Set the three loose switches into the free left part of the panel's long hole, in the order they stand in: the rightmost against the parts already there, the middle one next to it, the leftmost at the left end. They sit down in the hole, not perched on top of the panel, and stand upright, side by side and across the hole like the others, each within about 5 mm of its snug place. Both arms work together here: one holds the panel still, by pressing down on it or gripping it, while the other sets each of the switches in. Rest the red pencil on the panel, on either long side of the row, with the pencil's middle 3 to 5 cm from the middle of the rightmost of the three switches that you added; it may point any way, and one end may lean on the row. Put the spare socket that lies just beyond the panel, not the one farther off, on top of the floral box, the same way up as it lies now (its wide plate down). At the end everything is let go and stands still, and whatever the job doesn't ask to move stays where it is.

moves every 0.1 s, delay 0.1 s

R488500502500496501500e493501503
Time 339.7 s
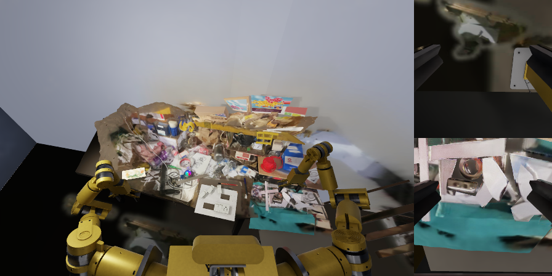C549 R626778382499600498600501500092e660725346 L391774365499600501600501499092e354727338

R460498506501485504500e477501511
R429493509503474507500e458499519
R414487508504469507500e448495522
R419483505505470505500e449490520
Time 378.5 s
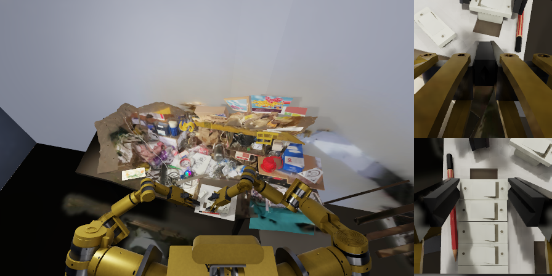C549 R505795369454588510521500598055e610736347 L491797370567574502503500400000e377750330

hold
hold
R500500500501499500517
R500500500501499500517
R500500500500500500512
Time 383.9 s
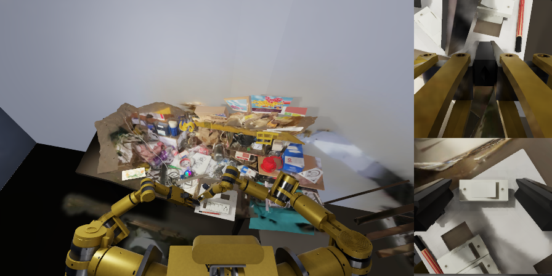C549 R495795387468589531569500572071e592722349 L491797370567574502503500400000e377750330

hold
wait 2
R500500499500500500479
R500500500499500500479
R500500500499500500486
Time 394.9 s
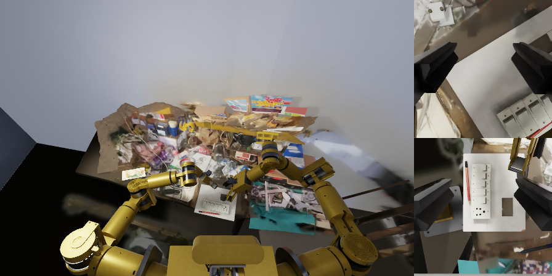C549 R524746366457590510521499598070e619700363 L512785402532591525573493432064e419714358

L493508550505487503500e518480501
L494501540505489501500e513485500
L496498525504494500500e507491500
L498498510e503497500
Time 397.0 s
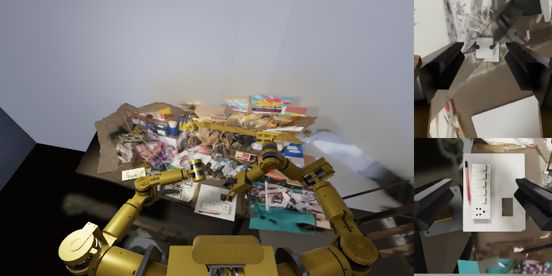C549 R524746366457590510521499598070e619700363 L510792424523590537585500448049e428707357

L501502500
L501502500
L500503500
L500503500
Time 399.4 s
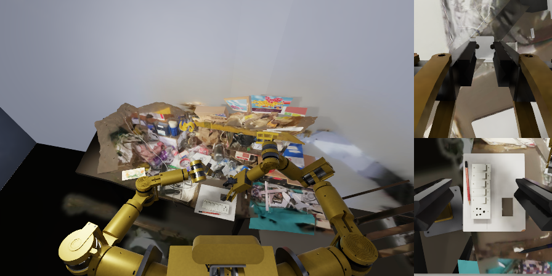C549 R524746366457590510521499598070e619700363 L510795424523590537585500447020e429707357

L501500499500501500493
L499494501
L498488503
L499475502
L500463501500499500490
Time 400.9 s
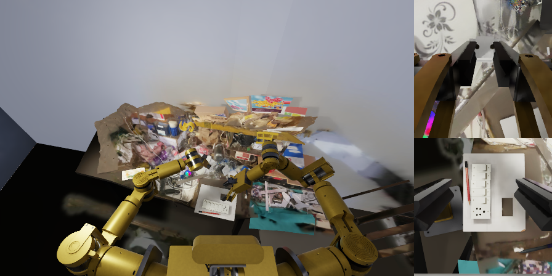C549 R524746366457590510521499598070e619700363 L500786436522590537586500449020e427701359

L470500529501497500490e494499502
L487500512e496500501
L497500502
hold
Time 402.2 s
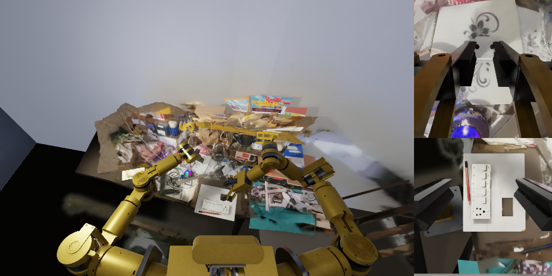C549 R524746366457590510522499598070e619700363 L491787447521590538588500452020e427701359

L501504500
L502503500
L501503500
L501503499
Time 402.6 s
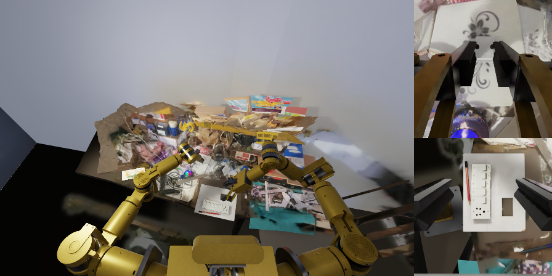C549 R524746366457590510522499598070e619700363 L491789447521590538588500452020e428701358

L501503500
L501503500
L501503499
L501503500
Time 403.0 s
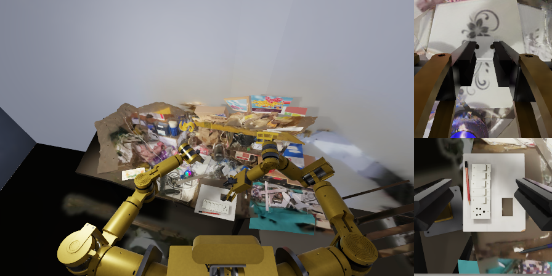C549 R524746366457590510522499598070e619700363 L492790447521590538588500452020e429702358

L501503500
L501502500
L501502500
L501502500
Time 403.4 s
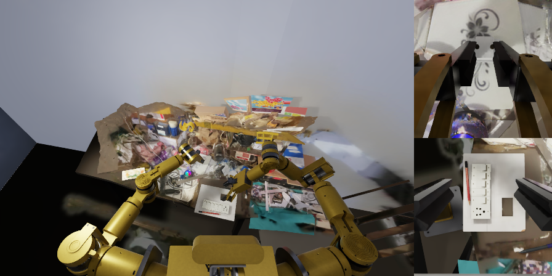C549 R524746366457590510522499598070e619700363 L492791447521590538588500452020e430702357

L501503499
L501502499
hold
hold
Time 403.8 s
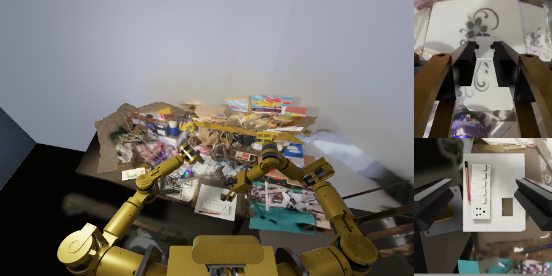C549 R524746366457590510522499598070e619700363 L492791447521590538588500452020e431703357

hold
L499499501500500500540
L497497502500500500540
L497491500500500500531
L498487498500500500512
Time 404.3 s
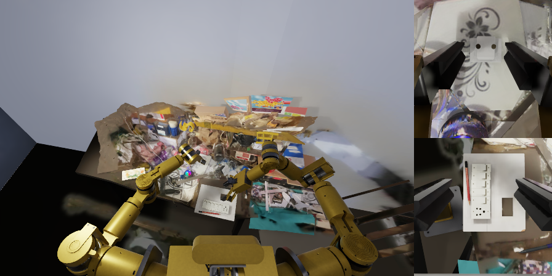C549 R524746366457590510522499598070e619700363 L492791447521590538588500452053e430702357

L495472495
L494458491
L493452491
L492450491
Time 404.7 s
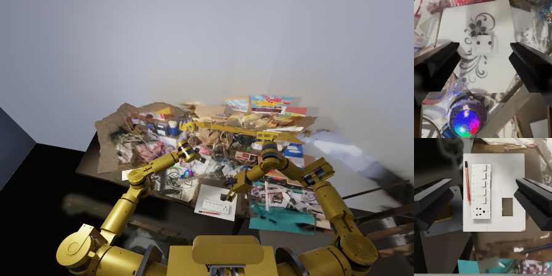C549 R524746366457590510522499598070e619700363 L490779443521590538588500452059e422697361

L495470496
L499490502
hold
hold
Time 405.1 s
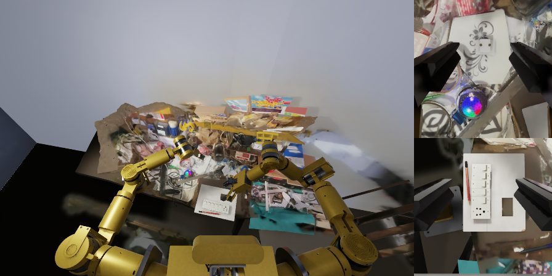C549 R524746366457590510522499598070e619700363 L488768442521590538588500452059e417692363

hold
hold
hold
hold
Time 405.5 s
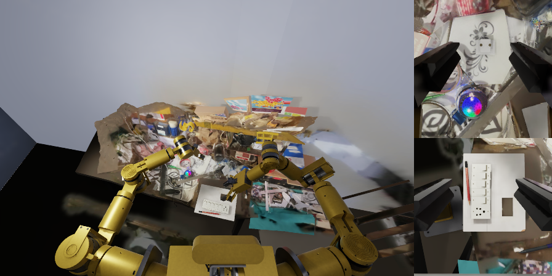C549 R524746366457590510522499598070e619700363 L488768442521590538588500452059e417692363

hold
hold
hold
hold
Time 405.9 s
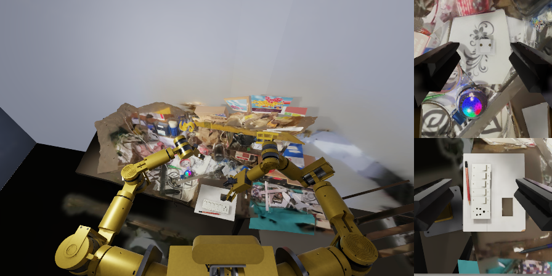C549 R524746366457590510522499598070e619700363 L488768442521590538588500452059e417692363

hold
hold
hold
hold
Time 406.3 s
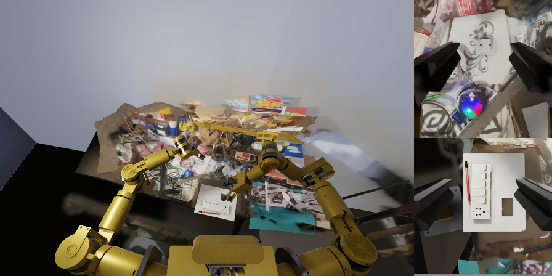C549 R524746366457590510522499598070e619700363 L488768442521590538588500452059e417692363

done
